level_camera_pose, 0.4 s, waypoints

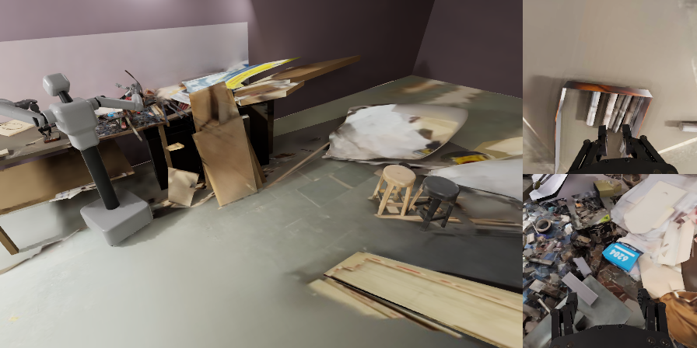R -1462 953 2660, -82 57 10, 14 1 99, 72. L -1853 1045 2084, 0 100 -1, -64 0 -77, 20. Camera 1097, 0 57 82, 100 0 0
R135738915418557510514501599072 L037761771500600499436500423020

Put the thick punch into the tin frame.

L030761767500600499461499408021
